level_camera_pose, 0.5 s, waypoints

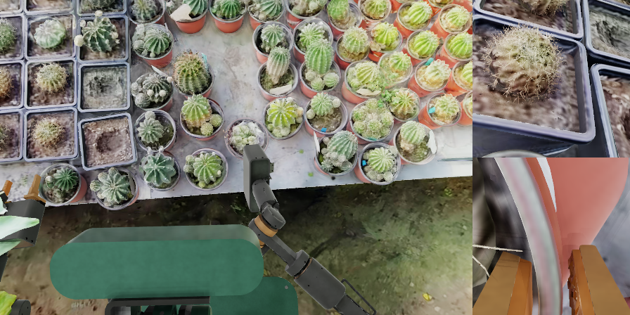R 32 1011 196, -17 79 59, 2 60 -80, 9. L -483 860 111, -1 38 92, 95 -28 12, 72. Camera 1101, 0 98 19, 100 0 0
R508753299483579559502560420009 L379715278499538592595472512072

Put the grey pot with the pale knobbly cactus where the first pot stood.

R506745300483578560501561420000
